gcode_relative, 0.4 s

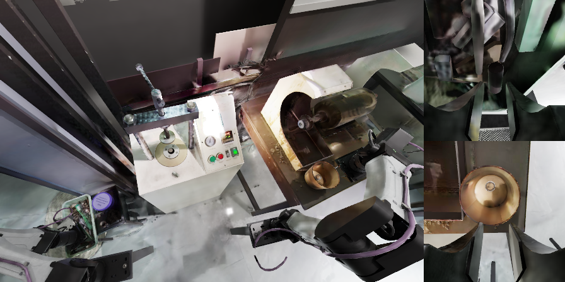R 145 -576 141, 9 -53 -85, -98 -18 0, 34. L 117 512 -340, 7 -13 -99, 55 -82 15, 28. Camera 52 -1 732, 43 -17 -89, -20 -98 10

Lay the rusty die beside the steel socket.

T1 G91 G1 X0.0 Y0.0 Z0.0 A0.0 B0.0 C0.0 S33.3
T2 G91 G1 X0.4 Y-0.5 Z-5.4 A0.0 B0.0 C-0.2 S27.4
